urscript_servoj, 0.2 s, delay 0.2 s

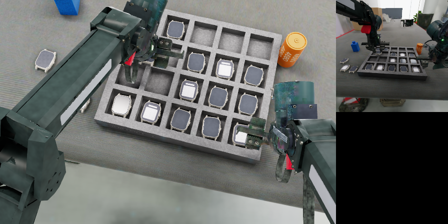R joints 12 118 81 -32 5 15, 442 -164 50, 30 -1 -95, 4 100 0, 52. L joints -16 146 129 -49 -6 -11, 572 137 66, 38 -2 -92, 1 100 -1, 38. Camera 178 1 803, 34 8 -94, 22 -97 0
servoj([0.2137, 2.0667, 1.4078, -0.5618, 0.0813, 0.2582]) # right
rq_move(105) # right
servoj([-0.2831, 2.5549, 2.2463, -0.8493, -0.0988, -0.1911]) # left
rq_move(145) # left

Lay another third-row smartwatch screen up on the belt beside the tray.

servoj([0.2134, 2.0799, 1.4059, -0.5434, 0.0826, 0.2508]) # right
servoj([-0.1634, 2.3987, 1.9862, -0.7086, -0.0468, -0.0724]) # left
rq_move(174) # left
